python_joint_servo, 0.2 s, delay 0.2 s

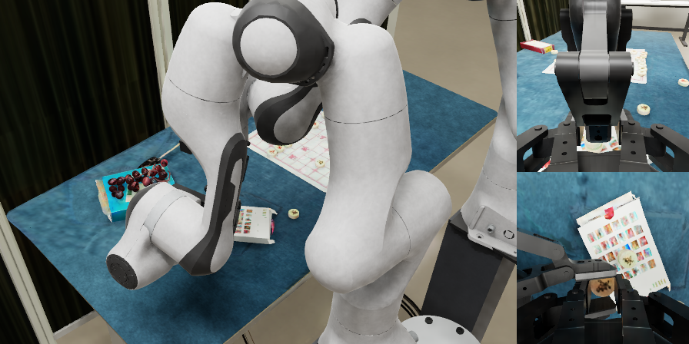R joints 29 24 24 -115 -14 136 0, 377 220 117, 0 -1 -100, 26 -96 0, 22. L joints -5 18 35 -149 -75 94 122, 374 227 112, 25 -92 -31, -96 -26 1, 29. Camera -299 793 954, 54 -53 -65, -70 -72 0
right.servo_j([0.499, 0.416, 0.414, -2.003, -0.239, 2.368, 0.004])
right.gripper.move(0.022)
left.servo_j([-0.085, 0.319, 0.618, -2.598, -1.311, 1.639, 2.121])
left.gripper.move(0.029)

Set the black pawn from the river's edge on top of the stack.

right.servo_j([0.500, 0.416, 0.414, -2.003, -0.239, 2.367, 0.003])
right.gripper.move(0.004)
left.servo_j([-0.085, 0.317, 0.618, -2.599, -1.313, 1.643, 2.120])
left.gripper.move(0.000)
